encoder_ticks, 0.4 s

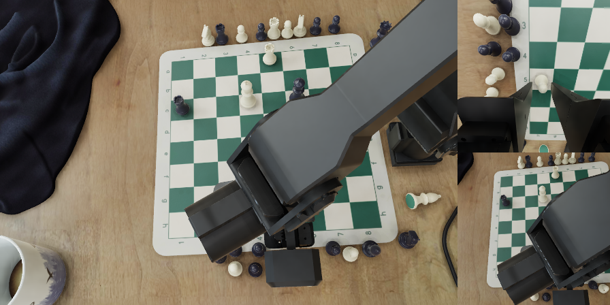R joints 28 85 45 -50 0 27, 195 105 35, 0 0 -100, 2 -100 0, 25. Camera 221 204 563, 9 -35 -93, -99 1 -10
2370,3011,2558,1477,2052,2355,25

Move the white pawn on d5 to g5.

2370,2983,2603,1405,2052,2355,25
